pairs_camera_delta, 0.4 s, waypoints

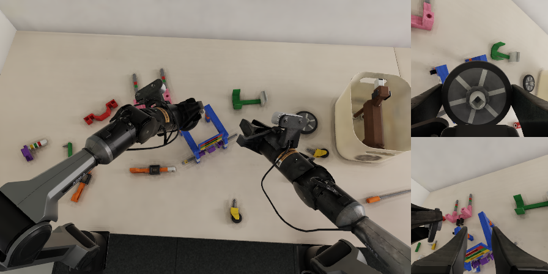R 108 -30 724, -46 -56 69, 82 3 57, 27. L -52 -55 766, 37 -13 92, 85 -35 -40, 80. Camera 878, 0 -37 -93

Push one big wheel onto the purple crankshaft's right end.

R: position x=-67 y=+12 z=-17 rotation rx=-1.3 ry=-17.0 rz=-1.3 grip=-1 | L: position x=+47 y=-14 z=-31 rotation rx=+0.6 ry=+10.9 rz=-9.3 grip=-40
